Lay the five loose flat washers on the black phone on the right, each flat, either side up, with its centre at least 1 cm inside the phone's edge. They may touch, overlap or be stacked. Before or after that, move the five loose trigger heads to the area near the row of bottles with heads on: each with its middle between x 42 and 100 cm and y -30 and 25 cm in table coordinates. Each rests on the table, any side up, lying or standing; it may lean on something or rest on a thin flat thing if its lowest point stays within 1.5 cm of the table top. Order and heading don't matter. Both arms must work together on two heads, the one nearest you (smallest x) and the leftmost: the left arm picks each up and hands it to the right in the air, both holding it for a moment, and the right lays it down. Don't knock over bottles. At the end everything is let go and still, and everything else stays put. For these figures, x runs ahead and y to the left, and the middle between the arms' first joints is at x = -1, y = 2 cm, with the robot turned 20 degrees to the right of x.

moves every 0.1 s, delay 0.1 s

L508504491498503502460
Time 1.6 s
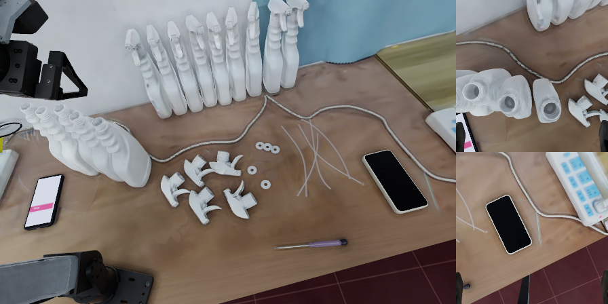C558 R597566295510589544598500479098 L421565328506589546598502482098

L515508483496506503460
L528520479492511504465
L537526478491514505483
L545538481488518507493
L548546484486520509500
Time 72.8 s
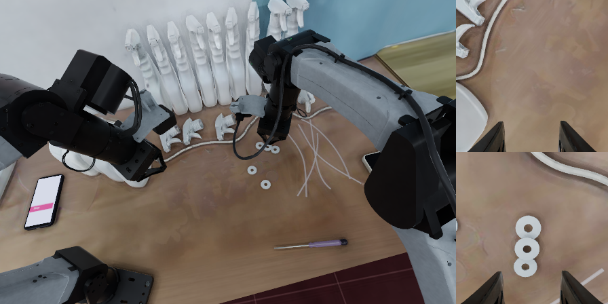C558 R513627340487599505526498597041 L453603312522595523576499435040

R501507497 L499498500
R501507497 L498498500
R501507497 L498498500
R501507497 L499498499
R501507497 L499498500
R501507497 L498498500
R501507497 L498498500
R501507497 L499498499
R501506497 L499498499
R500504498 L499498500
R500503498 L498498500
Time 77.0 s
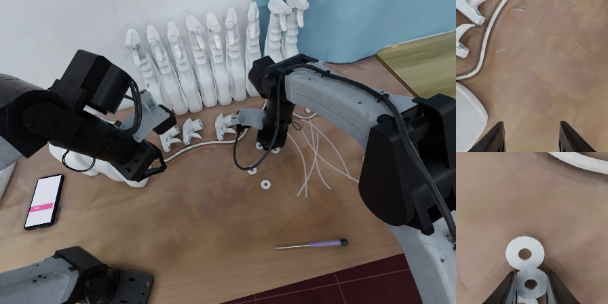C558 R513638340487599504527500596023 L453603312522595523576499435040

R500502498499500499494 L499498500
R500502498499500500494 L498498500
R504479501501500501504 L498498500
R508456503504501502500 L499498499
R523451496504502502500 L499498499
R537446493506503503500 L499498500
R558449485507506503500 L498498500
R569458482507507503500 L498498500
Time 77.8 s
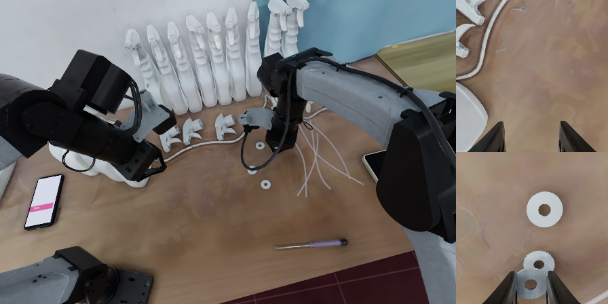C558 R521633335489599500530503595023 L453603312522595523576499435040

R573469477506507502500 L499498499
R572476475505507502500 L499498499
R571479473505506502500 L499498500
R571479474506506502500 L498498500
R571479475506505502500 L498498500
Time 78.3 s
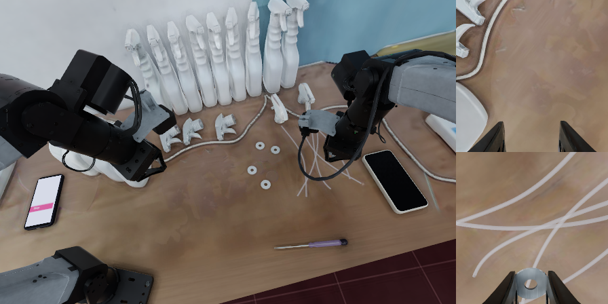C558 R551628323487599502543503590023 L453603312522595523576499435040

R571479476507505501500 L499498499
R564486479507503500500 L499498499
R558493482507502499500 L499498499
R539508488504499498500 L498498500
R525520491501498498500 L498498500
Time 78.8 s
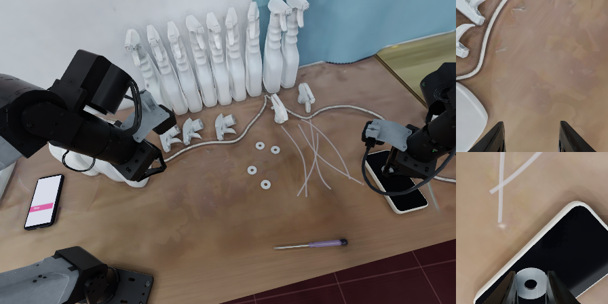C558 R579628312487599506554502584023 L453603312522595523576499435040

R510515496500497498500 L499498500
R504510498 L499498499
R503503501 L499498499
R503499502 L499498500
R503498501 L499498500
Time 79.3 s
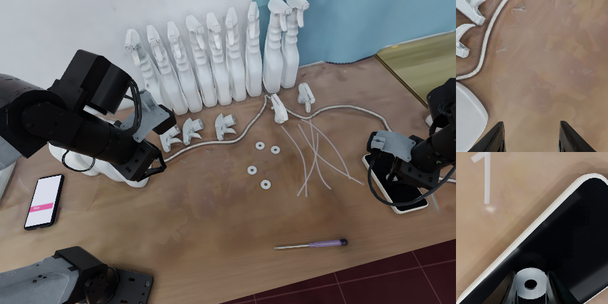C558 R582634310487599505553502585023 L452603312522595523576499435040

R504498501 L499498499
R504498501 L499498499
R504497502 L499498500
R503497502 L499498500
R503497502 L499498500
R504497502 L499498500
R504497502 L499498499
R504497502 L499498499
R503497502
R503497502
R503497502
R504497502501499498518
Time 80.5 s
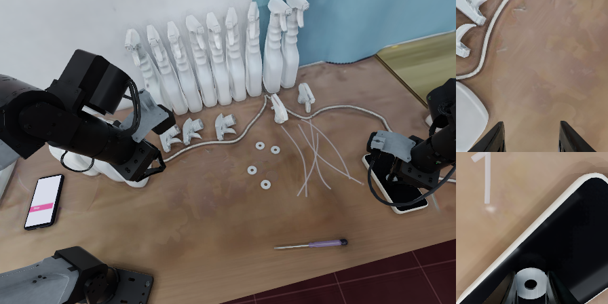C558 R582634310487599505553502585023 L452602311522595524576499435040

R504497502501499498518
R503497502501499498511
R503497502
R502497502
R502497502
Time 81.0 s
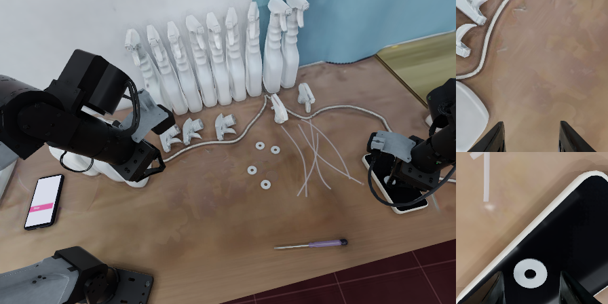C558 R582634310488599505553502585040 L452602311522595524576499435040

R499477506503499498500
R497456510505499497500
R480454520504497495500
R462459530504495494500
R441473534503494494500
R432487534501494494500
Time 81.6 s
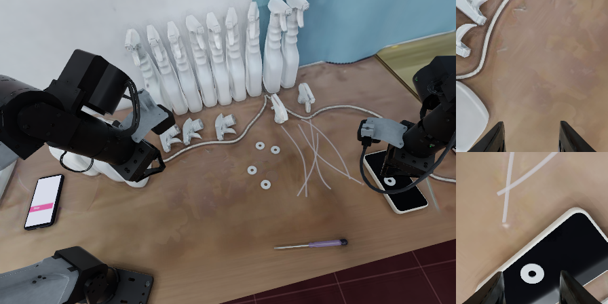C558 R573624315491599504546501589040 L452602311522595524576499435040

R427496533499495494500
R426496533499496494500
R427494536501496494500
R426493536503496494500
R434495532503497495500
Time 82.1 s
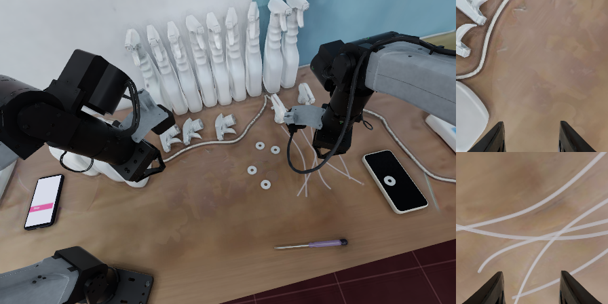C558 R540624327497600499532502595040 L452602311522595524576499435040

R441497529504497495500
R457502523504499496500
R469507519504499497500
R485503512503501500500
R496499508503501502500
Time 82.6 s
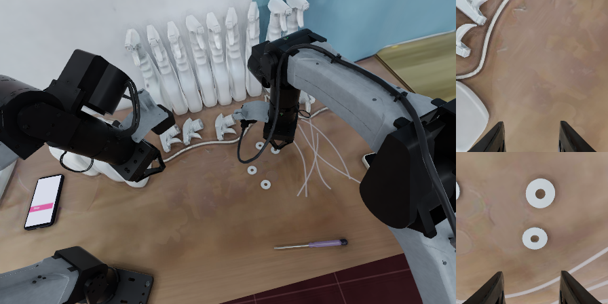C558 R519627336501600500526500597040 L452602311522595524576499435040

R500500505501501502500
R501505502499501500500
R500504500
R500503500
hold
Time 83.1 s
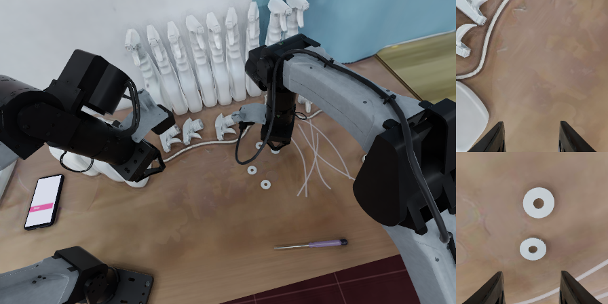C558 R518630336502600499526500597040 L452602311522595524576499435040

R500498501
R500498501
R500498501
R500498501
R500498501
R500498501
R500498501
R500498501
R500498501
R500498501
R500503503502501501500
R500507505503501502500
R501517501501501501500
R502520500500501500500
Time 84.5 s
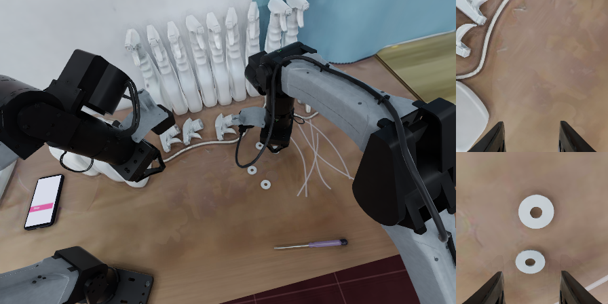C558 R518634337501600500526500597040 L452602311522595524576499435040

R502509500
R501499501
R501499501
R501502500500501500500
R501502500
R502502500
R501502500
R501502500
R502502500
R501502500
R501502500
R502502500
R501502500
R501502500
R501502500
R501502500
R501502500
R501502500500501500476
